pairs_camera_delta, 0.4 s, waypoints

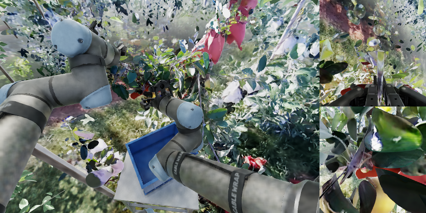R -51 -49 674, -48 -25 84, 84 -42 35, 77. L -166 -192 594, 8 -15 99, 62 -77 -17, 10. Camera 1755, -4 -68 -73

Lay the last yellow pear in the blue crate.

R: position x=-3 y=-2 z=+5 grip=-41 | L: position x=+0 y=+0 z=+0 grip=-10
